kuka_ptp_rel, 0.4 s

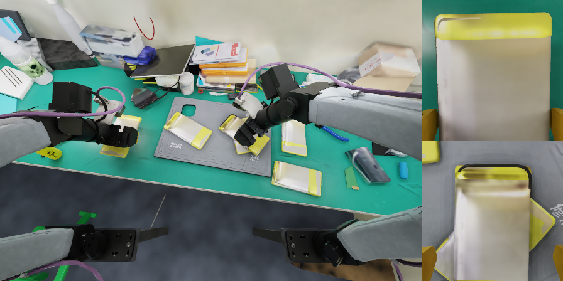R joints 24 100 65 -32 -12 -25, 344 -120 70, 26 34 -90, 79 -62 -1, 93. L joints 1 84 45 -28 4 10, 317 302 60, 40 -8 -91, -18 -98 0, 84. Camera 58 1 552, 43 0 -90, 1 -100 0

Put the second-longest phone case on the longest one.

R: PTP_REL {A1 -0.05, A2 0.28, A3 0.00, A4 -0.24, A5 0.00, A6 0.11}
R: GRIP(93.0)
L: GRIP(71.5)
